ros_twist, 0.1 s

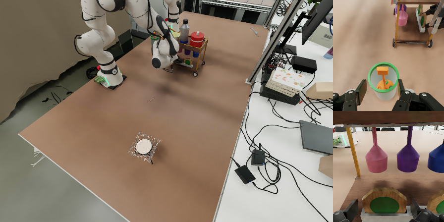R 363 -112 89, -2 91 -42, 100 3 1, 88. L -6 45 211, 71 5 -71, 6 -100 0, 56. Camera 825 -1088 780, -30 52 -80, 87 49 -1

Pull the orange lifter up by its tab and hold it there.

right_twist: {linear: {x: -0.001, y: -0.067, z: 0.032}, angular: {x: 0.00, y: 0.00, z: 0.00}}
right_gripper: {position: 0.087}
left_twist: {linear: {x: 0.031, y: 0.010, z: 0.017}, angular: {x: 0.01, y: 0.38, z: -0.02}}
left_gripper: {position: 0.056}
